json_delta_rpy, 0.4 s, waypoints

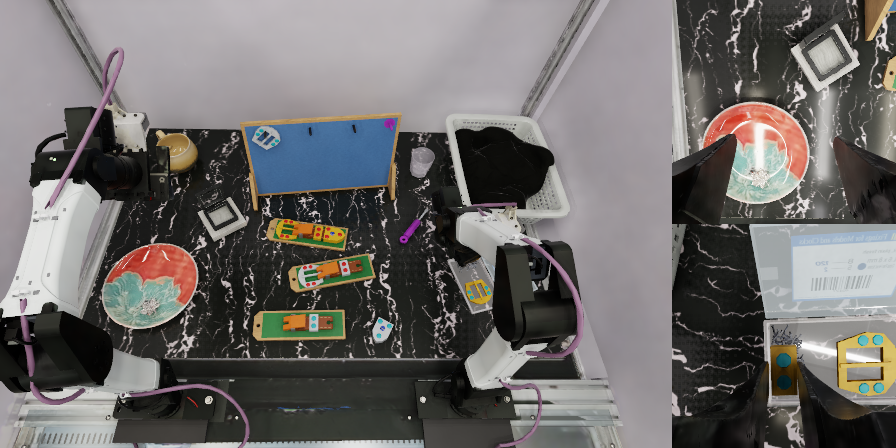R 321 -372 55, 20 -69 -70, -97 -25 -4, 20. L 356 340 251, 63 1 -78, 1 -100 0, 77. Camera -124 -21 889, 54 -2 -84, 0 -100 2

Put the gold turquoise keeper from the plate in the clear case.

{"right": {"position": {"x": -8.6, "y": 1.1, "z": -29.3}, "rotation": {"roll": 0.1, "pitch": 3.2, "yaw": 0.3}, "grip": 0.09}, "left": {"position": {"x": 0.1, "y": 0.4, "z": 0.0}, "rotation": {"roll": 0.3, "pitch": -0.1, "yaw": 0.2}}}
